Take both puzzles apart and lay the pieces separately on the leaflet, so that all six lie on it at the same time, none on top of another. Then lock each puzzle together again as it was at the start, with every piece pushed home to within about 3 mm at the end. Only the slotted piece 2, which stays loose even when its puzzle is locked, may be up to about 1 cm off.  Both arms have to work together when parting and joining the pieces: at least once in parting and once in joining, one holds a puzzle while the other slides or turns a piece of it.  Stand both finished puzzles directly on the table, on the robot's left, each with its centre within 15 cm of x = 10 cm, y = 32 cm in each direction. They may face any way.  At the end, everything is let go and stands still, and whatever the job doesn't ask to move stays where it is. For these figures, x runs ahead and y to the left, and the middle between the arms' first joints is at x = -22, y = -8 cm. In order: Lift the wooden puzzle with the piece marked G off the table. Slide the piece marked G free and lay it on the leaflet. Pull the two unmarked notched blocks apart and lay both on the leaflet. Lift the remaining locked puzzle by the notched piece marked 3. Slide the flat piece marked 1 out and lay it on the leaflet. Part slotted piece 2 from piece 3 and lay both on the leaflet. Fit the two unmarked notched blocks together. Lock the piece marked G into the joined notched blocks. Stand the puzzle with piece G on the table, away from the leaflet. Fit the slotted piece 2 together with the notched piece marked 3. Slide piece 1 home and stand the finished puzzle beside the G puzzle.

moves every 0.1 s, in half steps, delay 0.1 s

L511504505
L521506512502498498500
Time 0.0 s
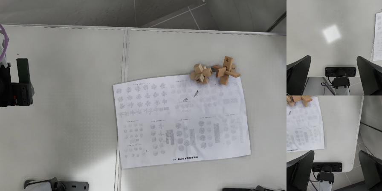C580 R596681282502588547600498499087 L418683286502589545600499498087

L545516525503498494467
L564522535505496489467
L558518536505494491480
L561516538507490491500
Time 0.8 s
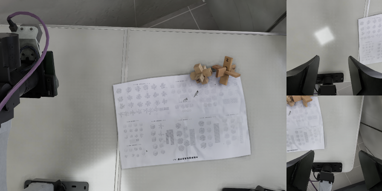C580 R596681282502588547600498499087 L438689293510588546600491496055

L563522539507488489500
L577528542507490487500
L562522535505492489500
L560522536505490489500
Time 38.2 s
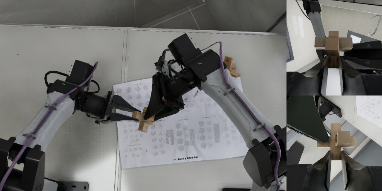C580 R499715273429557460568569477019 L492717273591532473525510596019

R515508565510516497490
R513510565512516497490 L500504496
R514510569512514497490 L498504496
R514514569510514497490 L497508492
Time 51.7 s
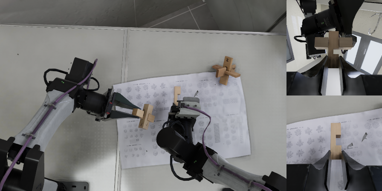C580 R523745287499543590600507498019 L493715275591532474524508597019

R508504503508508495490 L499498506
R508500503508508497490 L498498504
R508500503508508497490 L498498504
R508500503508508497490 L498498504
R508500503508508497490 L498498504
R508500503508508495490 L498498504
R508500503508508495490 L498498504
R508500503508508495490 L498498504
R508500503508508495490 L500498504
R508500503508508495490
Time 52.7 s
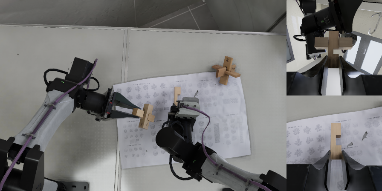C580 R523746287500543590600506497019 L493715275591532474524508597019

R508498503508508497490
R504496502506506499490
R504496502504504500490
hold
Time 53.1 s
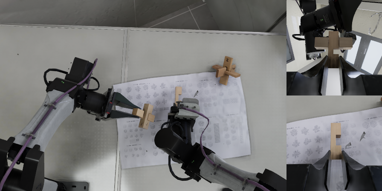C580 R524746288503541591600504495019 L493715275591532474524507597019

hold
hold
hold
hold
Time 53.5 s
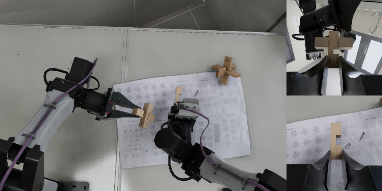C580 R524746288503540591600504494019 L493715275591532475524507597019

hold
hold
hold
R502508500
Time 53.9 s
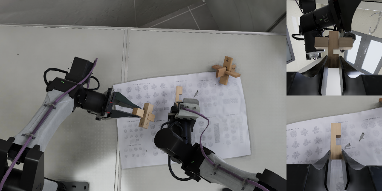C580 R524746288504540592600504494019 L493715275591532475524507597019

R504516498498500496490
R506522497495500494490
R506524495495500492490
R506520495495500492490
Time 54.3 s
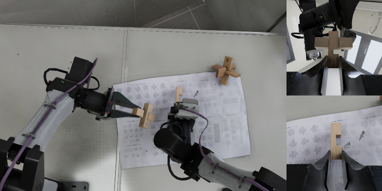C580 R524749288505541591600502494019 L493715275591532475524507597019

R506518497495500494490
R506512497
R504510498
R504508500
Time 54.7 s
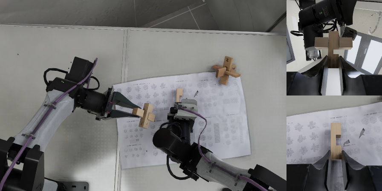C580 R525750287505542591600501494019 L493715275591532475524507597019

R504506500
R504504500500500496514
R502502500500500498513
R504502500500500498512
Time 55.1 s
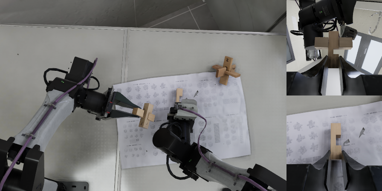C580 R525751287506542590600500494031 L493715275591532475524507597019

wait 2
R504502498
R502496500
R500488500500500502500
R494466503505500508500
R491444505508500513500
R490420503511498523500
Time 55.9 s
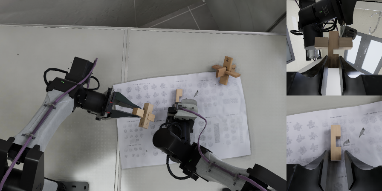C580 R524750287505541591600502494031 L493715275591532475524507597019

R494404499511498531500
R504410481504496538516
R510424465494494539516
R508440447485492542510
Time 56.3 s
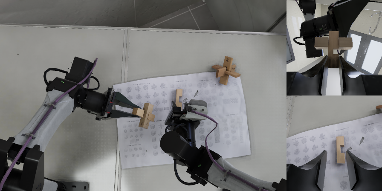C580 R524734286499535594598521494047 L493715275591532475524507597019

R505450433477490545500
R489460421469488544500
R476466414464488542500
R457470418462490538500
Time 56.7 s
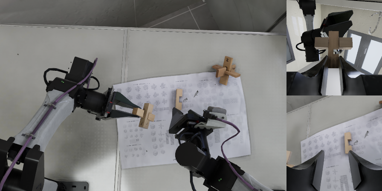C580 R524725277487540591590543494047 L493715275591532475524507597019

R442462428464492538500
R443458438470496536500
R441460442471498531500
R442464448473500527500
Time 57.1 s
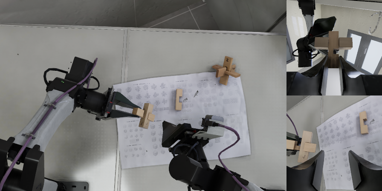C580 R515719268477547585581557490047 L493715275591532475524507597019

R443468456474500523500
R456476463476500519500
R464484470477500515500
R467484475481500512500
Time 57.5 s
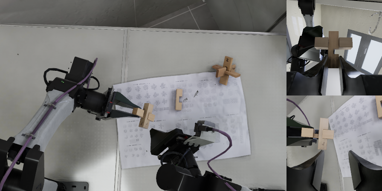C580 R506715263473552581575565484047 L493715275591532475524507597019

R468486479483498510500
R472486481485496510500
R476486483487496508500
R478486484489496507500
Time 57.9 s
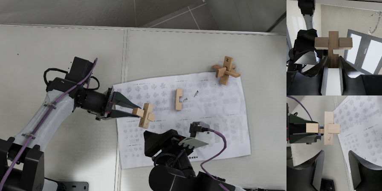C580 R503715262472554579572567480047 L493715275591532475524507597019

R480486486491496505500
R483490490491496505500
R481490494491496505500
R481490494491494505500
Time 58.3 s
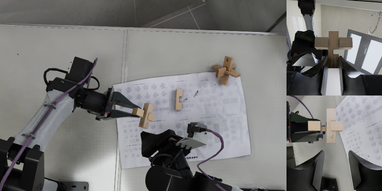C580 R501715261471555578571567479047 L493715275591532475524507597019

R483488494492494505500
R487486495492496505500
R489484495494496505500
R489484495494496505500
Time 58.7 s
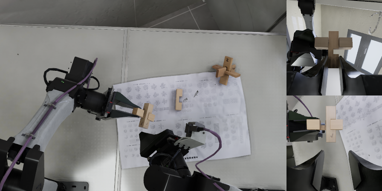C580 R500715261471556578571567478047 L493715275591532475524507597019

R491484495494496505500
R491484495494496505500
R491484495494496505500
R491484495494496505500
R491484495494496505500
R494486497496496502500
R498492498
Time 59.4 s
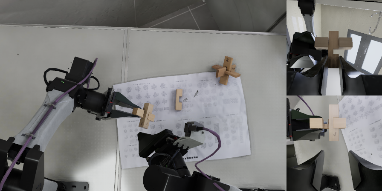C580 R498714261469556577570569478047 L493715275591532475524507597019

hold
R504498502
R504498502
R504498502
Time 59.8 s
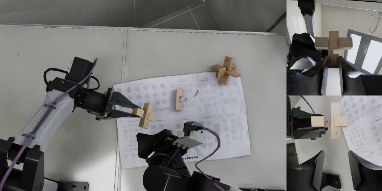C580 R498714260468557576570568478047 L493715275591532475524507597019

R504498502
R504496502
R504496502
R504498502
R504496502
R504496502
R503498506
R501500512502502500500
R498506520504504502500
R495510531506506501500
R494514537508506501500
R494516537508504501500
R497514530508502499500
R500514522506502497500
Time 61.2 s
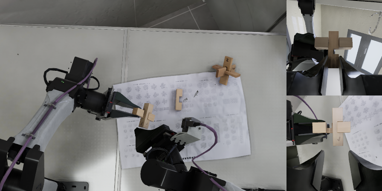C580 R496714265469555578567570478047 L493715275591532475524507597019

R502520520504500496500
R502522520
R502522522
R502524518
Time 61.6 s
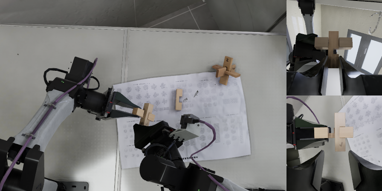C580 R496715267470554579567571478047 L493715275591532475524507597019

R502522514
R503522510
R505520508
R507520505
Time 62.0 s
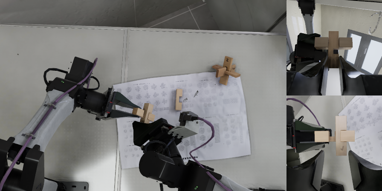C580 R495716268469554579567571478047 L493715275591532475524507597019

R507520505
R509522505
R509522505
R509520505
R509520505
R509520505
R509520505
R509520505
R509520505
R506516503
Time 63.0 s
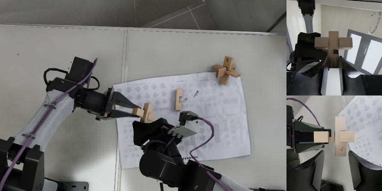C580 R496717269470554579568570478047 L493715275591532475524507597019

R502508502
hold
hold
hold
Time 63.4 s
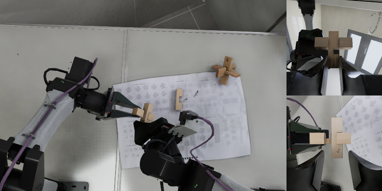C580 R496718269470554579569570479047 L493715275591532475524507597019

hold
R500502500500502500460
R500502500500502500460
R500502500500502500469
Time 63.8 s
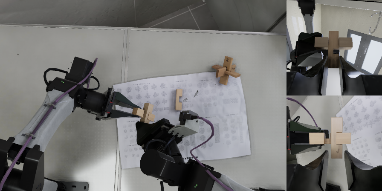C580 R496718269470554579569569479019 L493715275591532475524507597019

R500500500500502500482
R500500500500502500481
R500500500500502500482
hold
R502498500
R502496500500500500490
R504492500
R508486497500498500490
R512482497
R521470494498498500490
R531460491
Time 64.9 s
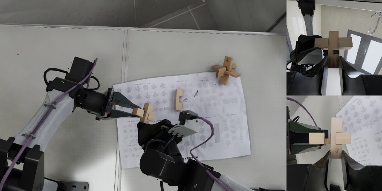C580 R496718269470554578569569479019 L493715275591532475524507597019

R549454492500496496490
R562452495501498492490
R579474503504496483490 L500502500508502499490
R592500514505498475490 L500504500514504498490
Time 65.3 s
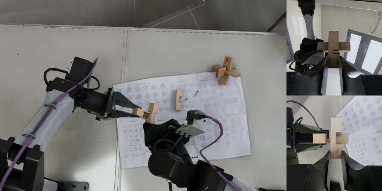C580 R502712269470554579569569479019 L493715275591532475524507597019

R580516509503496475490 L500506500516504498490
R575524508503494472490 L502508502522506498490
R573526508505490471490 L502510502528508497490
R582530513505490469490 L502512504534508496490
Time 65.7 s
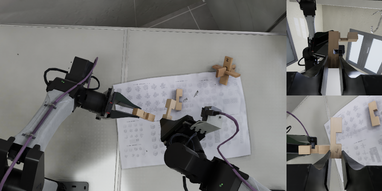C580 R515718272478557579578559480019 L493715275591532475526501596019

R561516509506492479490 L501510506530506499490
R553512510506490481490 L501512506532508498490
R556512512508488481490 L501514506536508498490
R570520516508490477490 L503516506540510498490
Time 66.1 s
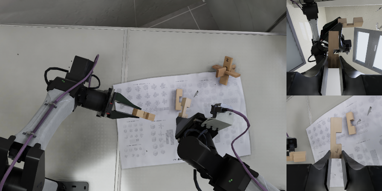C580 R527724274485559579586547481019 L493716275591533476529489595019

R552508512508490483490 L502514504534508498490
R547508511508488483490 L502516504534508498490
R551510510508488481490 L502516504536510498490
R568518515508490477490 L504518504540512498490
